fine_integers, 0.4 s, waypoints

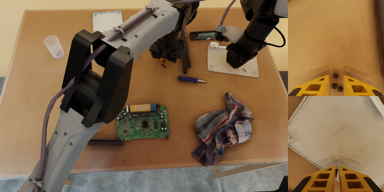R 416 -271 26, 0 1 -100, 56 -83 0, 3. L 448 -48 21, 19 -6 -98, -30 -95 0, 16. Camera 43 53 562, 44 -4 -90, -5 -100 2
41585,-27055,2597,-29980,-9216,-10,289,44758,-4825,2080,30631,-4751,3112,1624

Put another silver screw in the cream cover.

41730,-27062,2709,-29994,-9218,-79,0,44656,-4652,2015,30545,-4750,3265,1720
